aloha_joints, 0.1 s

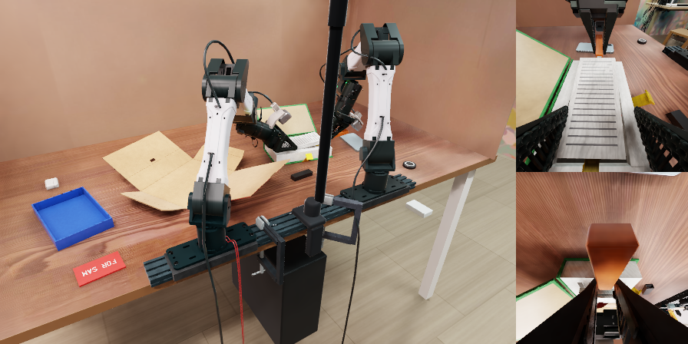R joints -26 109 74 -63 -23 71, 306 -330 59, 5 41 -91, -99 17 2, 19. L joints -38 133 86 -6 53 45, 331 -171 56, -19 -86 -46, -98 20 2, 88. Camera -592 453 565, 76 -42 -49, -48 -88 0
[-0.669, 2.315, 1.500, -0.101, 0.925, 0.780, 1.00, -0.455, 1.910, 1.295, -1.103, -0.401, 1.248, 0.21]

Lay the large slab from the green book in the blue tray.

[-0.697, 2.352, 1.561, -0.066, 0.890, 0.714, 1.00, -0.466, 1.908, 1.323, -1.110, -0.417, 1.234, 0.00]
